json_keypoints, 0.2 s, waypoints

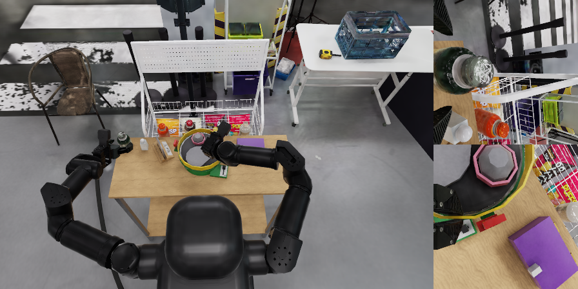R 518 -68 215, 28 -18 -94, -53 -85 0, 4. L 655 446 174, 81 -15 -57, -19 -98 0, 93. Camera -147 -31 1361, 54 -1 -84, -2 -100 1
{"right": {"points": [484.4, -46.4, 328.2, 524.8, -57.8, 215.1, 512.1, -78.1, 215.1]}, "left": {"points": [557.8, 464.4, 242.3, 644.0, 390.5, 173.9, 665.1, 501.2, 173.7]}}

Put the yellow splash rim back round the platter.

{"right": {"points": [483.6, -46.3, 321.3, 522.9, -59.4, 208.2, 512.3, -76.4, 208.3]}, "left": {"points": [557.8, 464.5, 242.3, 644.1, 390.9, 174.0, 665.1, 500.8, 173.8]}}
